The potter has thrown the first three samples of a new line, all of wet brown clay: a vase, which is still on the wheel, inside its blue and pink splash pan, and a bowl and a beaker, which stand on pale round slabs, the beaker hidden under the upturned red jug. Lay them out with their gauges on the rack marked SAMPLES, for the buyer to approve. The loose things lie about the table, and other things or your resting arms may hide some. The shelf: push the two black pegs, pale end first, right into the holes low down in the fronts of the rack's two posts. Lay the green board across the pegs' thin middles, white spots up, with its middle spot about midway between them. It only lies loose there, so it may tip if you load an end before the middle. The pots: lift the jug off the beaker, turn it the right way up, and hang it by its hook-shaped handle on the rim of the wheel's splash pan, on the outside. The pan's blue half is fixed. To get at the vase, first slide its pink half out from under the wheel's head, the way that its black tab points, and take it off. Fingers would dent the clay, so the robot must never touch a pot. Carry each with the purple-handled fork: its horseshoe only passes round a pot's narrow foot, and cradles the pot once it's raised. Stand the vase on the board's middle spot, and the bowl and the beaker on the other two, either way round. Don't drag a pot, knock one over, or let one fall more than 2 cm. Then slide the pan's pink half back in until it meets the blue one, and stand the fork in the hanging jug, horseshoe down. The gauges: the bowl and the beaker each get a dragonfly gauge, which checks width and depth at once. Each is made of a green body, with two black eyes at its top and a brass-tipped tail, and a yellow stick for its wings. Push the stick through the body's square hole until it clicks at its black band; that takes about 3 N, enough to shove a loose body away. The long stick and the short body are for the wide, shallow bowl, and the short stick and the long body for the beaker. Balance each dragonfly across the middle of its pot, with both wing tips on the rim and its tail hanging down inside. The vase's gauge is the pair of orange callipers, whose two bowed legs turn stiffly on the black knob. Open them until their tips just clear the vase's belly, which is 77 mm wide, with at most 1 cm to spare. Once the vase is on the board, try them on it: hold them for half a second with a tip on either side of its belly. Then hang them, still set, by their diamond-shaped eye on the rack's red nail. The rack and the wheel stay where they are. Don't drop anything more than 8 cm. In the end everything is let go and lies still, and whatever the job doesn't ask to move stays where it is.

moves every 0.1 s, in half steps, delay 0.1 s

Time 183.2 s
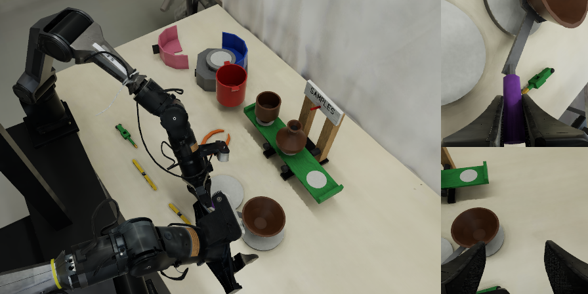C555 R512669314569568526535500406056 L493703349527581448517442420015

L565430516498478497490
L579446525500470497490
L568466524500474497490
L567476525500474500490
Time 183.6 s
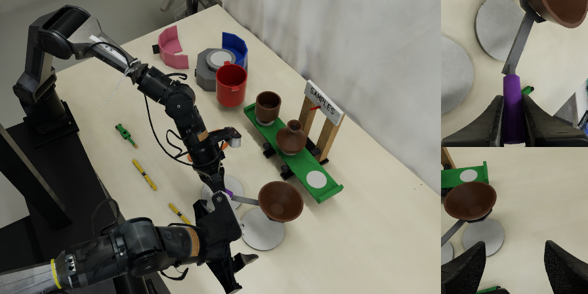C555 R512669314569568526535500406056 L502692351534580450524441423015

L568478524500474500490
L564476522500476500490
L568470526499476498490
L567468529500476497490
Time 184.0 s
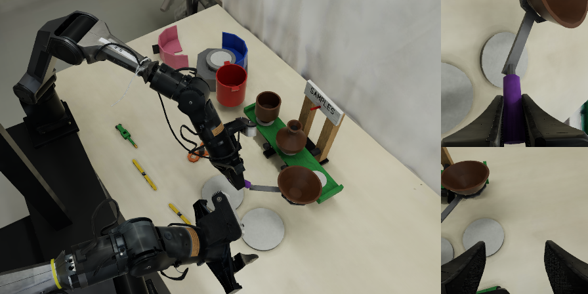C555 R512669314569568526535500406056 L513689355539580456536442427015

L563470527500476497490
L555480526500480497490
L547490522500484497490
L539496518500488497490
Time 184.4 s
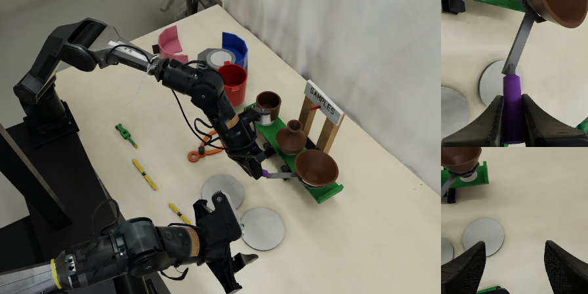C555 R512669314569568526535500406056 L522686359544581461545442431015

L532498516500490497490
L526496511500492497490
L518498507499494496490
L512504503501496494490
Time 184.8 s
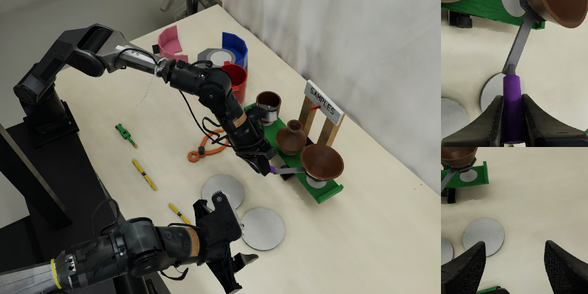C555 R512669314569568526535500406056 L526687362546581464549443434015

L511508502
L510512500
L510512500
L510508500
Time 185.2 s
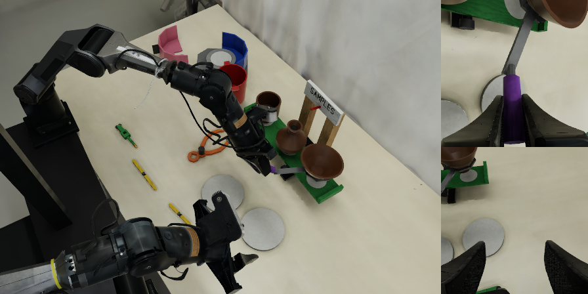C555 R512669314569568526535500406056 L526688362546581465549443434015

L510504500
L510500500
L509498498
L509498498
L509498498
L510498500
L510498500
L510498500
L509498498
L509496498
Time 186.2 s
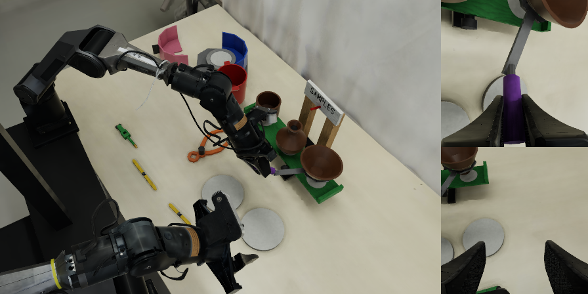C555 R512669314569568526535500406056 L527689362546581465550443434015

L507498500
L506498501
L506498501
L506498501
L504500499
L504498499
L504498499
L504498499
L504498499
L504498499
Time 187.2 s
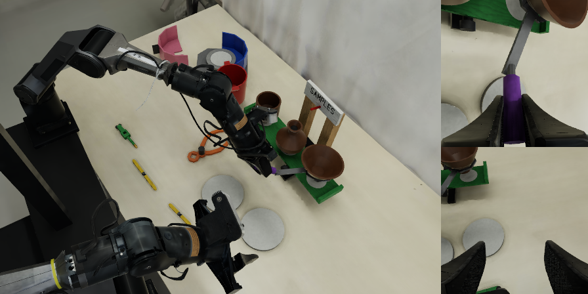C555 R512669314569568526535500406056 L527689362547581465549443434015

L504498499
hold
hold
hold
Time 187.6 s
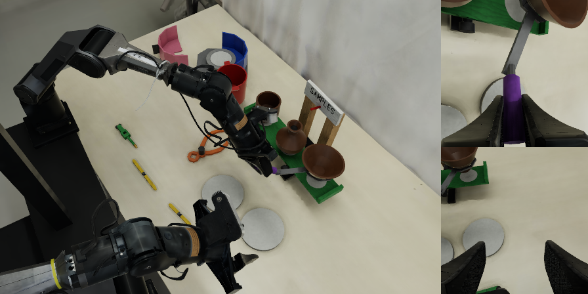C555 R512669314569568526535500406056 L528689362548581465549442435015

L506512501
L507524500
L507532500
L506536501500502500490
L503524500
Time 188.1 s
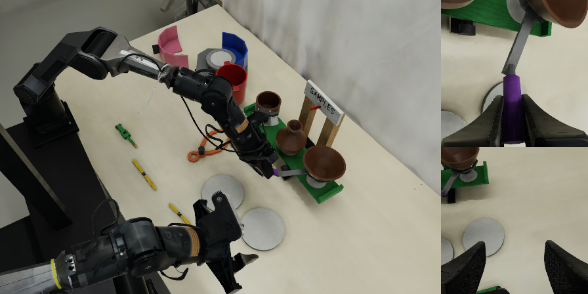C555 R512669314569568526535500406056 L529692362548580465548443434015

L500516497
L500510497
L499512496
L498516494
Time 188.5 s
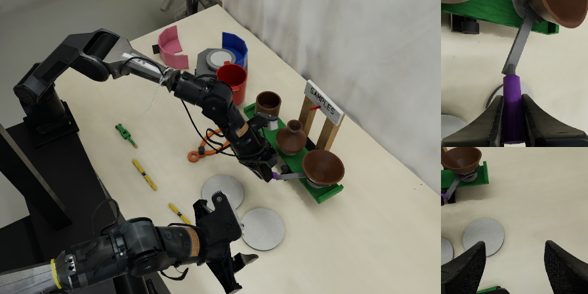C555 R512669314569568526535500406056 L529695362548580465547443433015

L498514494
L495516494
L491520492
L491520492
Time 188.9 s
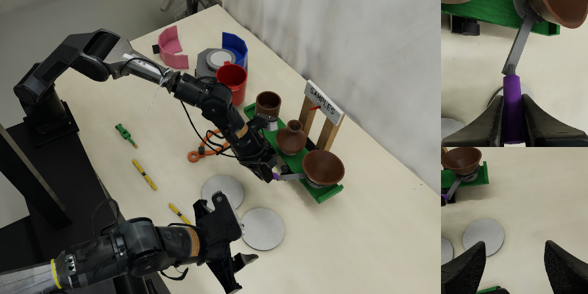C555 R512669314569568526535500406056 L529696362549580465547442433015

L493514490
L494510492
L493510490
L493508490
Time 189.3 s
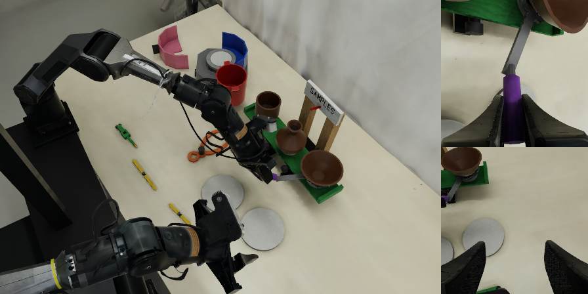C555 R512669314569568526535500406056 L529697363550580465547442433015

L493508490
L493510490
L493508490
L493508490
L493510490
L493510490
L493508490
L493508490
L493508490
L493508490
L493508490
L494508492
L495508494
L496506498
L497504500
